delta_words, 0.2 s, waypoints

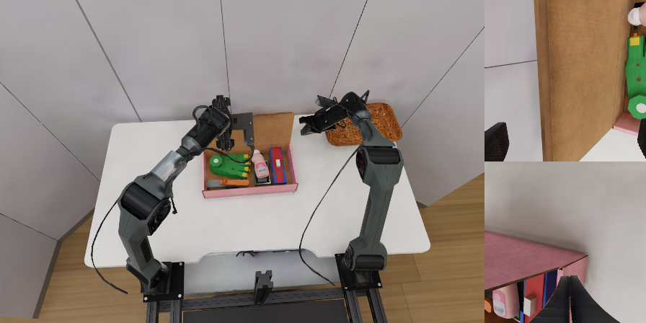R 209 919 632, -55 83 10, 83 53 17, 0. L -72 775 568, 5 82 57, 8 56 -82, 99. Camera 1051, -2 88 48, 100 2 0

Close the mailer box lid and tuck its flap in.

R left 3 up 6 away 6 tipleft 1 L right 5 down 6 away 3 cw 1 open 1
